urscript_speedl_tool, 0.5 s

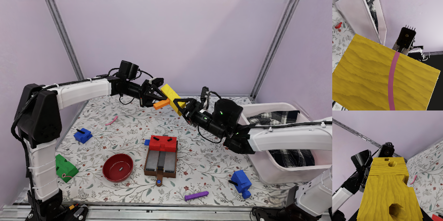R 46 369 470, -73 -3 69, 32 87 38, 60. L -13 363 493, 93 14 -35, 7 -98 -19, 28. Camera 649, 0 64 77, 100 1 0

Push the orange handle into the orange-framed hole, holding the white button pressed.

speedl(in_tool([0.000, 0.002, 0.000, 0.00, 0.00, -0.01]), a=5) # right
rq_move(203) # right
speedl(in_tool([0.000, -0.001, 0.000, -0.01, 0.00, 0.00]), a=5) # left
rq_move(179) # left
